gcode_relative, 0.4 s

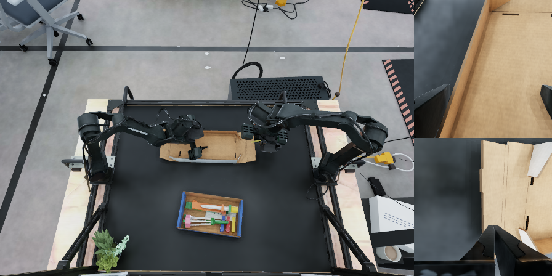R 136 -186 70, 0 27 -96, 3 96 27, 0. L 164 37 38, 26 -72 -65, -97 -20 -16, 80. Camera -294 19 1025, 42 0 -91, 1 -100 0

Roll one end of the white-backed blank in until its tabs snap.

T1 G91 G1 X-7.4 Y-12.4 Z-8.4 A4.9 B0.0 C-0.4 S0.0
T2 G91 G1 X0.0 Y0.0 Z-0.4 A0.0 B0.0 C0.0 S79.5
